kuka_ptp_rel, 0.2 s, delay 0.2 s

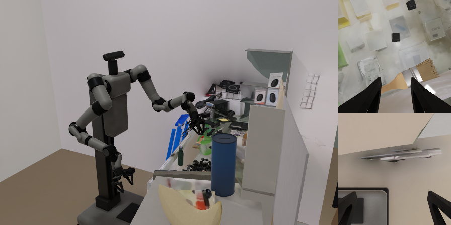R joints 47 30 15 -133 19 51 -3, 318 -282 -200, 50 1 -87, 0 -100 -1, 89. L joints -22 0 -8 -100 31 89 19, 620 88 82, 49 -13 -86, -26 -97 0, 36. Torso joints 629. Base. Camera 1276 -1474 825, -46 82 -34, 87 49 0

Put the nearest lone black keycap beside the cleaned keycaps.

R: GRIP(89.9)
L: GRIP(37.0)
SET_base({forward 9.5, left 0.2, turn_left -0.31})
